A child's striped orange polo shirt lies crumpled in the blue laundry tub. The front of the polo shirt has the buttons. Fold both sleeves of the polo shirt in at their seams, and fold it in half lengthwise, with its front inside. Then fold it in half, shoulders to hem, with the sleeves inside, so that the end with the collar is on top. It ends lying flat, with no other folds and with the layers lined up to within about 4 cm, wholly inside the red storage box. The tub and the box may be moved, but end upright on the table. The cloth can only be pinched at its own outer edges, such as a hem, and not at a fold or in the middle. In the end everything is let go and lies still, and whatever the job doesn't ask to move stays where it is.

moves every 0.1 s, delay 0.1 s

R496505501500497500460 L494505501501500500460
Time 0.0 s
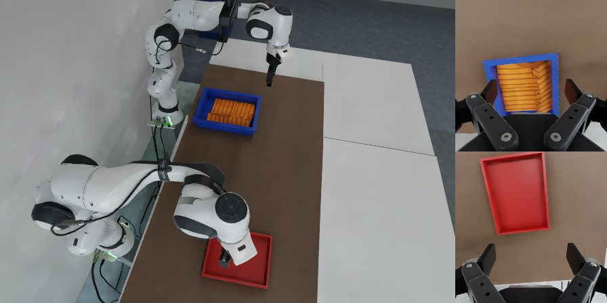C558 R501726300502600500470500405087e385675328 L552729496499600499469499405088e438678525

R491509502500494500460 L488510501501500500460
R479521505500486500460 L472523503503499500460
R468530507500480500465 L457533505504499499471
R456538510500474499480 L441542507505498497486
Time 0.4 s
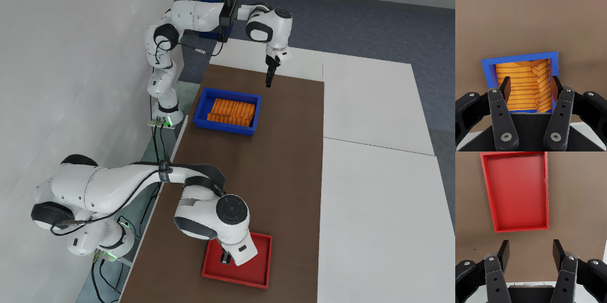C558 R499730300500600500477500403051e383675328 L550733496498600499469499405052e435677525

R447542512499471499490 L429546510507498496500
R441544513499469498500 L422549513508498496500
R439544513499468498500 L420550514508498496500
R439545512499468498500 L422551515508498495500
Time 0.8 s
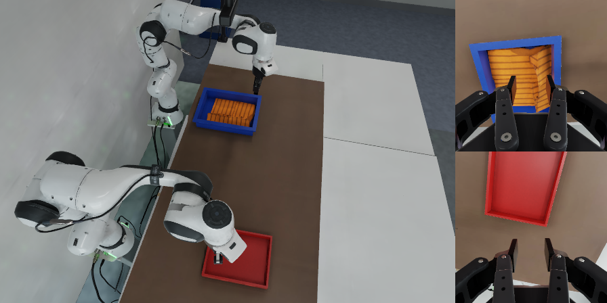C558 R488742303499600501506501400036e372674330 L534747496497600504471503404043e421674528

R440545511499468497500 L424551515507498495500
R442546511499468497500 L426551515507498494500
R443546511499468497500 L428550515507498494500
R443545512499468497500 L429550515508498494500
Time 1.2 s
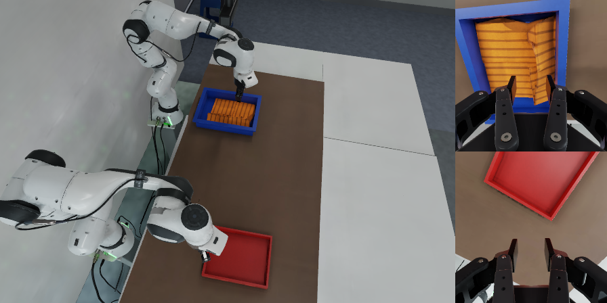C558 R473756306498600501537502407036e358674331 L514763499497599510472509404043e404674531

R444545512499468497500 L430549514508499494500
R447542511499469497500 L434547514507499494500
R450540511499470497500 L438544514507499493500
R460530509500476497500 L451533513505499493500
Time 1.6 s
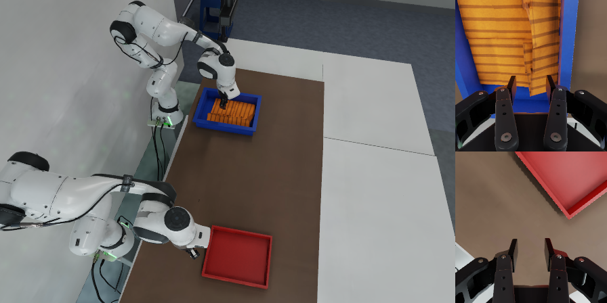C558 R459771309497600501564503424036e346676330 L494778501497599516474515405043e390676534

R469521507500482496500 L463524511504499493500
R481510504500489496500 L479511509502500494500
R489503502500493496500 L490503506501500494500
R494499501499496497500 L496499504501500495500
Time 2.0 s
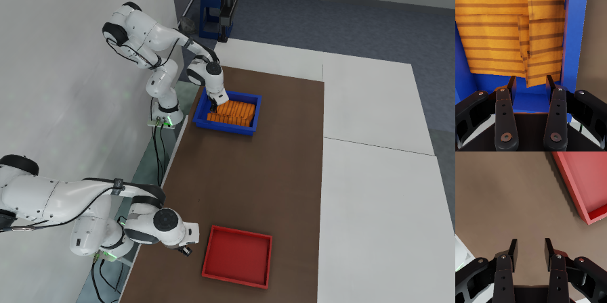C558 R450778312497600501576503435036e338679330 L483786503499598520474519405043e382679537

R496497500499497497500 L498498503501500496500
R497497499499498497500 L498499502501500496500
R497497499499498497500 L498499502501500496500
R497498500 L498499503501500496500
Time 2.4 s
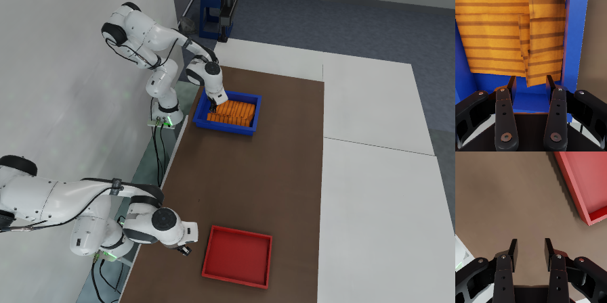C558 R450778312498600500577502437036e336679329 L483786503500598520475519405043e380679537

R497499501 L498498503501500497500
R497499501 L499498502
L500499501
hold
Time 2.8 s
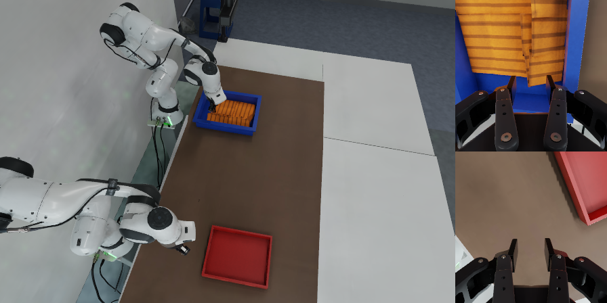C558 R449778312500600500578500438036e334681329 L483786504503598521475521405043e378680538

hold
R502501499
R502501499
R502501499
R502501499
R501501499
R501501499
R501501499 L501506501
R501501499 L501511502
R501501499 L502523505
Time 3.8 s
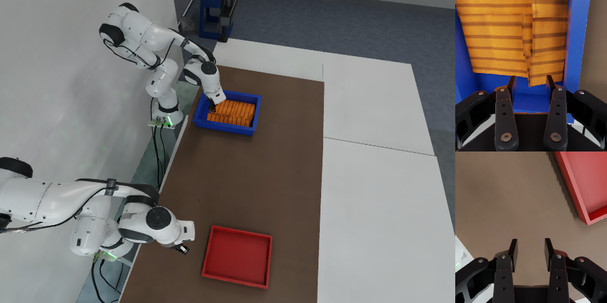C558 R449777312501600500578499438036e333681329 L483786504504598521475521405043e377681538

R501501499 L502532507
R502501499 L502530507
R502501499 L502529507
R502500499 L503525507
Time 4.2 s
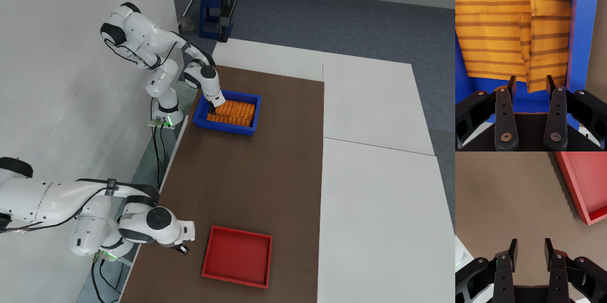C558 R449778312501600500578500438036e333681329 L482793505504598521475521406043e379680538

R502499499 L504522506
R501498499 L504519506
R501498499 L503516506
L503514505
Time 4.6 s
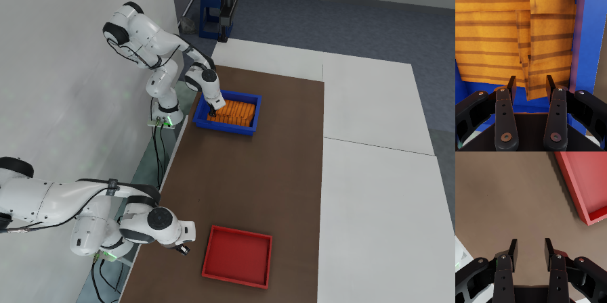C558 R449778312500600500578500438036e334681329 L483799506504598521475521406043e383678536

L503513505
L503512505
L503512505
L503511505
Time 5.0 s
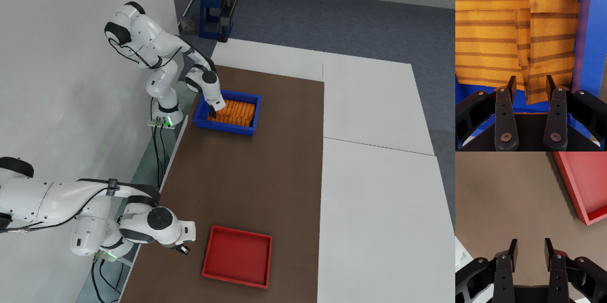C558 R449778312501600500578500438036e334681329 L483802507504598520475521406043e385677535

L503509504
L503506504
L503504503
L503503503
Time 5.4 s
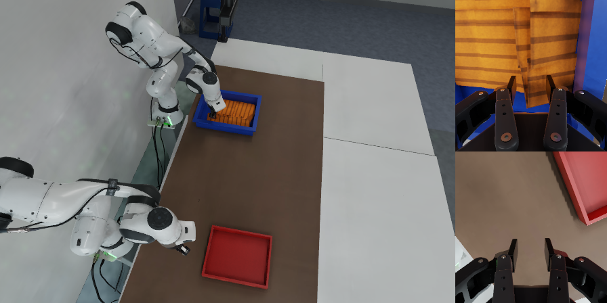C558 R449778312501600500578500438036e334681329 L483804507504598520474521406043e386677535

L503503503500499501460
L503503503500499501460
L503503503500499501460
L502502501500500501474
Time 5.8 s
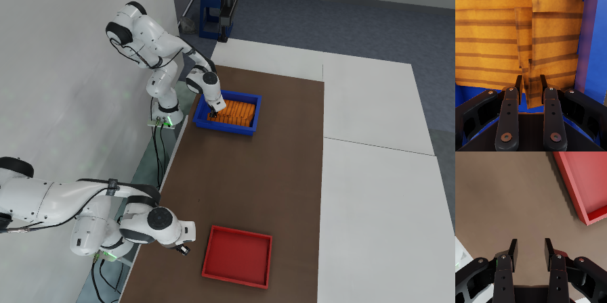C558 R449778312501600500578500438036e334681329 L483804508503598520475521405019e387677534

L502501500500500500488
L501500498500500500489
L501498499500500500489
L501498499
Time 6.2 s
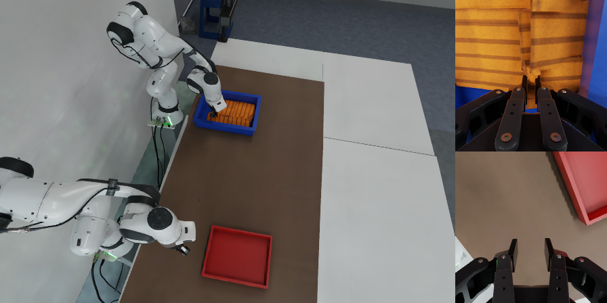C558 R449778312501600500578500438036e334681329 L483805508503598521476521405012e388676534

L501498499
L501498499
hold
hold
hold
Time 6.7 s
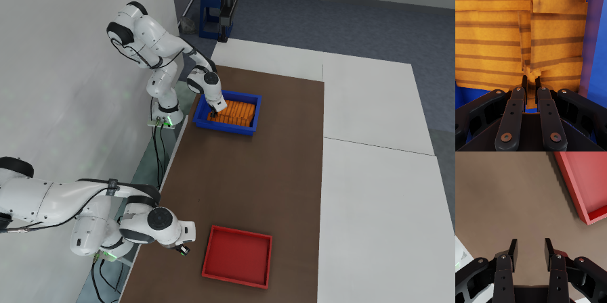C558 R449778312500600500578500438036e334681329 L484804508503598520476521405012e388676533

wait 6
L496500500
L493500501
L486499502
L481499503
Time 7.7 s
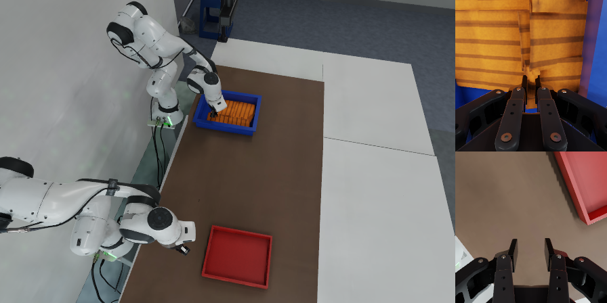C558 R449778312500600500578500438036e334681329 L483804508503598521475521405012e388676533

L481499503
L479498503
L479497503498500498490
L479496503498499497490
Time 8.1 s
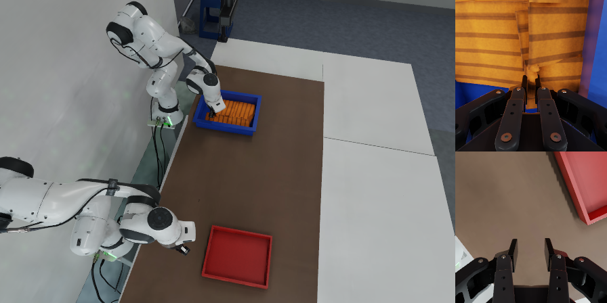C558 R449778312500600500578500438037e334681329 L481805509501597523474522406012e387677534

L479496503497499497490
L480496503497498497490
L480497503497498497490
L480497503497498497490
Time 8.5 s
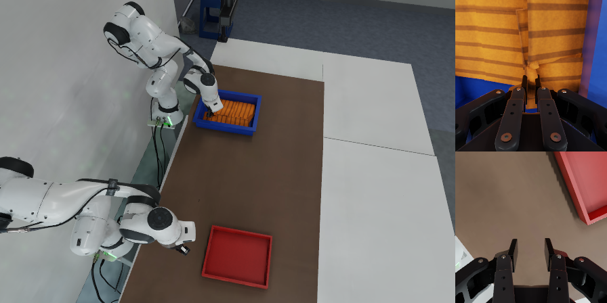C558 R449778312500600500578500438037e334681329 L478805509501597523474523406012e383678536

L483498502497498498490
L486498501497499498490
L488498500497499498526
L489499500497498498526
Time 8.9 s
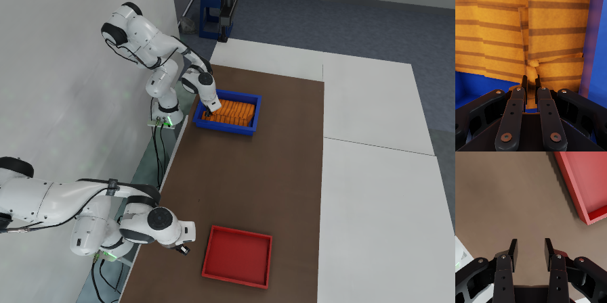C558 R449778312500600500578500438037e334681329 L476804510502597523474523406012e380679537

L489499500497498498526
L490499500497498498515
L492498500497499497500
L496496500497500497500
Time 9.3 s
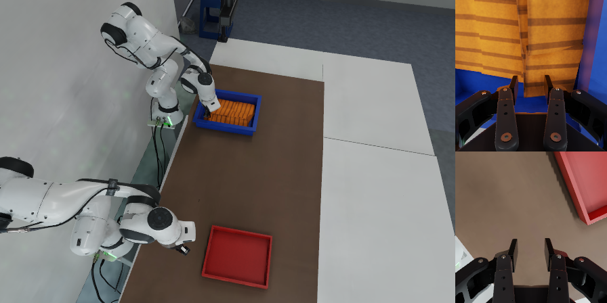C558 R449778312500600500578500438037e334681329 L474805510500597523475522406038e379680538

L500495500498500497500
L500497501
L498501503
L496505503
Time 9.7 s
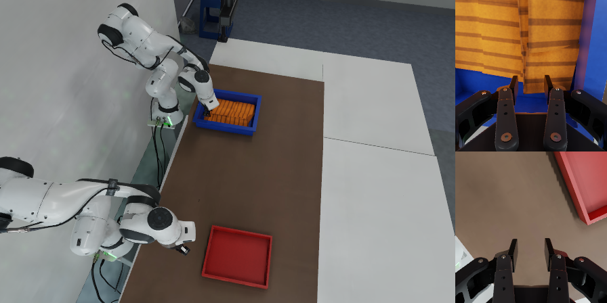C558 R449778312500600500578500438037e334681329 L474803509505598520476521405038e374682540

L496506503
L497506502
L498505501
L499503500
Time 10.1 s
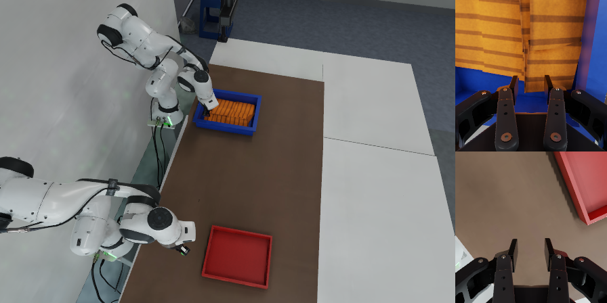C558 R449778312500600500578500438037e334681329 L473803510504598521476521405038e373683540

L501502499
L502500498
L504499497
L505498496
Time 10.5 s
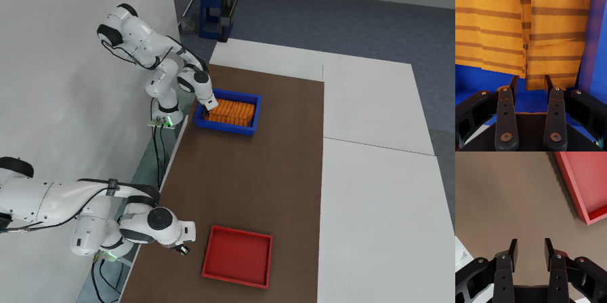C558 R449778312500600500578500438037e334681329 L472805511503598521475521405038e374683540

L506496495
L507496495
L507495495
L506496496
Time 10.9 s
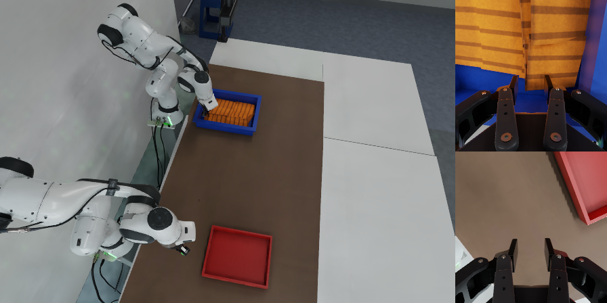C558 R449778312500600500578500438037e334681329 L472805511503598521475521405038e374682540

L504498497
L502500499
hold
hold
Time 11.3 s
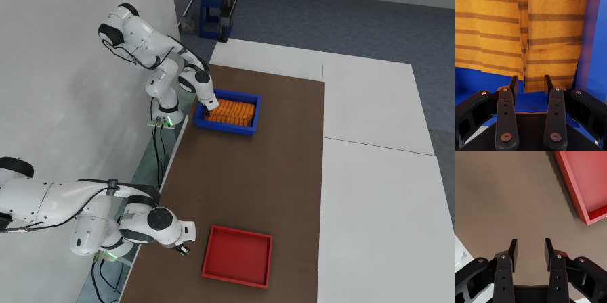C558 R449778312500600500578500438037e334681329 L473804510503598521475521405038e375682540

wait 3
L500493499
L500486498
L506474498499504500500
L511465500499509501500
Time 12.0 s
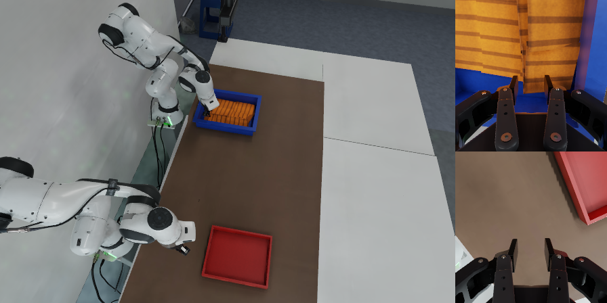C558 R449778312500600500578500438037e334681329 L474803509503598520475520405038e376682540

L527467508498521501500
L540473516497530501500
L553483527497539501500
L562493532498544501500
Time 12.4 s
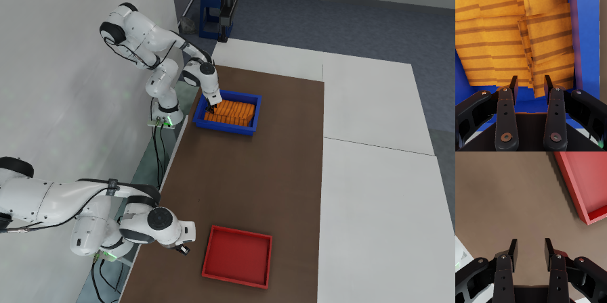C558 R449778312500600500578500438037e334681329 L483794510505599515454515412038e378681542

L569501533499546501500
L573506533501547501500
L575507532502548500500
L576507530503549498500
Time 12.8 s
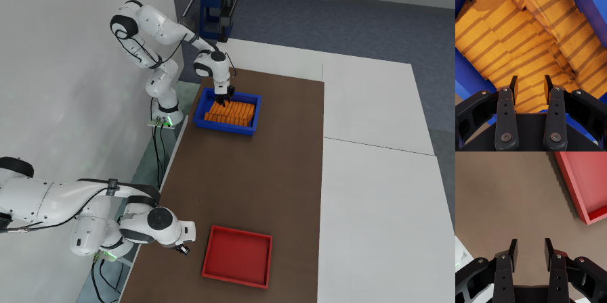C558 R449778312500600500578500438037e334681329 L501793519511599505419512443038e389677543

L573506526503547497500
L569504523504544496500
L554502516503535497500
L541501508502526498500
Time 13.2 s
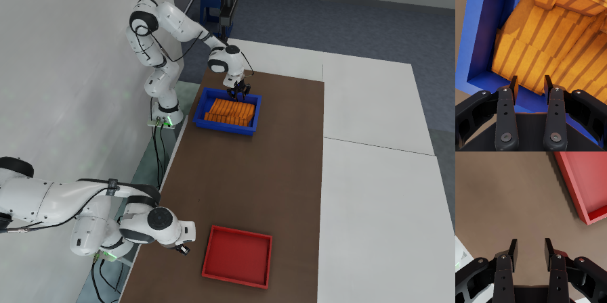C558 R449778312500600500578500438037e334681329 L522795529516599499402516486038e408674543

L525499501501515499500
L514498496500508499500
L507497494499504499500
L503496494499503499500
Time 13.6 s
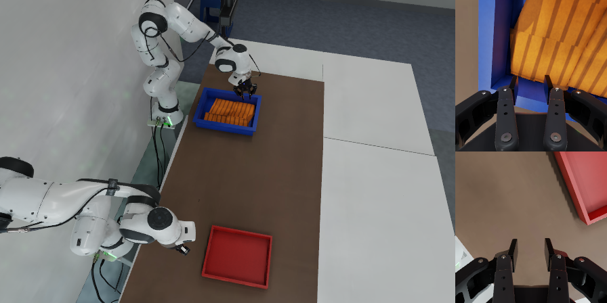C558 R449778312500600500578500438037e334681329 L530796531516599499401516502038e416674541

L502496495
L502496495
L501497495
L500497496
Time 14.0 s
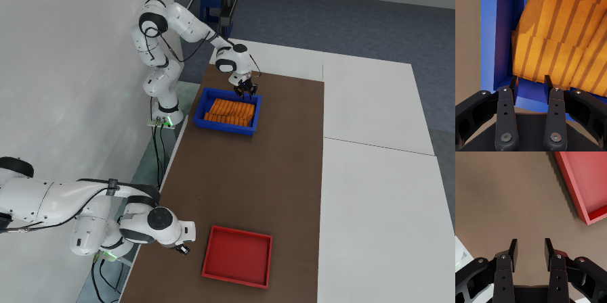C558 R449778312500600500578500438037e334681329 L530795530517599499401517504038e416674540

L499498498
L499498499
hold
hold
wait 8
